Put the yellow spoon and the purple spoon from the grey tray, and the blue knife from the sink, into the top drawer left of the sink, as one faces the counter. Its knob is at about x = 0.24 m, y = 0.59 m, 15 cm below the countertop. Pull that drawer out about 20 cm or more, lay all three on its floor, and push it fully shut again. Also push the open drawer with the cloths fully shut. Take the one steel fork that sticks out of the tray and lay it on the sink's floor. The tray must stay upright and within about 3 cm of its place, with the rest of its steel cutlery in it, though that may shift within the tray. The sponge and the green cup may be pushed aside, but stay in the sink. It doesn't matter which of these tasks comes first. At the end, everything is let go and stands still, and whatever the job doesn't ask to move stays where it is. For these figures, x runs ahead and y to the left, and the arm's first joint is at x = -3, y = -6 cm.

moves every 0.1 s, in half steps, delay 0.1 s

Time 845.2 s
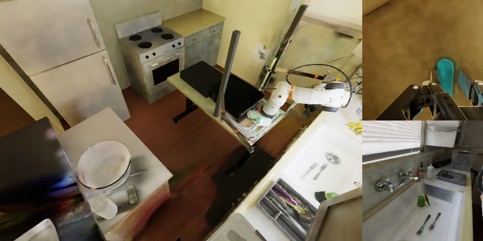C552 R825833540501598482473518595035e766708468

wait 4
R499472498507500495500
R497446499516500491500
R490432496530504483500
R482430493538506477500
R470446486543508473500
R460460487545510472500
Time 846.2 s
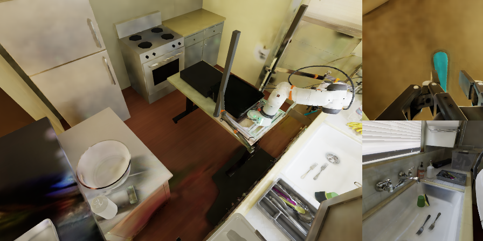C552 R825823540509600498476504597034e759704457

R452468490547510473500
R450466495549510473500
R450454489549510473500
R449446482550510475500
R448426464546512476500
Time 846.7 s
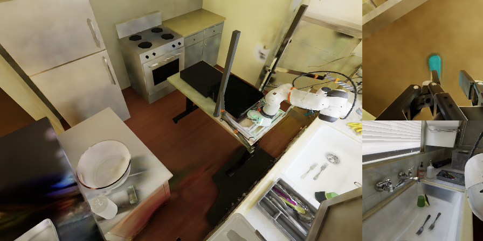C552 R817818537524594523479482596034e744702439

R447410446542514476500
R451392431531518480500
R458380420520518485500
R465376413504520490494e373364508
R468378409493520494495
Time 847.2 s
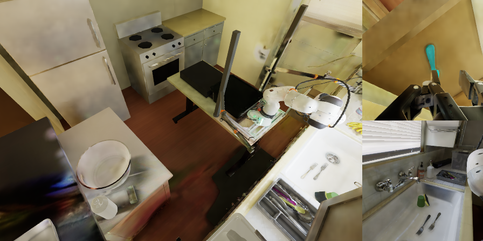C552 R809799524540582541486462591033e718695426

R471388406485520500500
R471398401477520503500
R472420403476520506500
R474438407478520505500
R479458413481520506500
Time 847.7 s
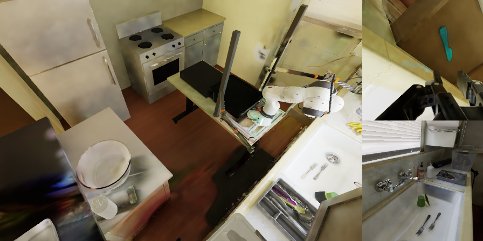C552 R806781509543585529498468595029e699675432

R484466420483520505500
R490468424483520507500
R494468424485522506500
R496468424485522506500
R498470423486524504500
